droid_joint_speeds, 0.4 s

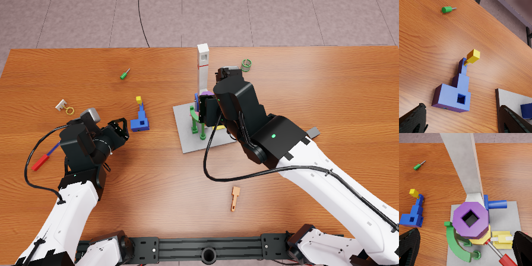R joints 39 85 74 -29 13 26, 362 -13 274, 74 29 -61, 20 -96 -20, 72. L joints 13 73 28 10 18 -27, 353 277 141, 84 -13 -53, 21 -82 53, 59. Camera 58 35 795, 37 -1 -93, -2 -100 1

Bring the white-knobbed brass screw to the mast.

[-0.18, -0.31, -0.46, 0.58, -0.75, 0.67, 0.21, -0.18, 0.18, 0.20, -0.82, -1.12, -0.79, 0.37]
